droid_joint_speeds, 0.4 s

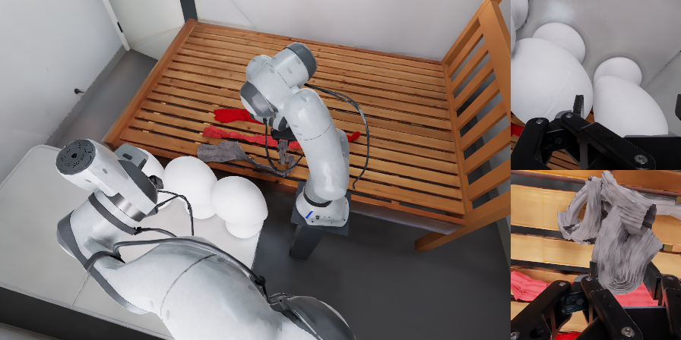R joints 4 29 -48 -152 70 157 -24, 191 -614 193, -1 1 -100, 99 12 0, 46. L joints -24 -1 -6 -110 -8 122 31, 525 -26 583, 14 -21 -97, 83 56 0, 87. Camera 117 213 1290, 13 -50 -86, -97 -26 0

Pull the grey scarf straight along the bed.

[-0.51, 0.23, 0.09, -0.01, 0.34, -0.22, 0.38, 0.92, 0.00, 0.00, 0.00, 0.00, 0.00, 0.00, 0.00, 0.01]
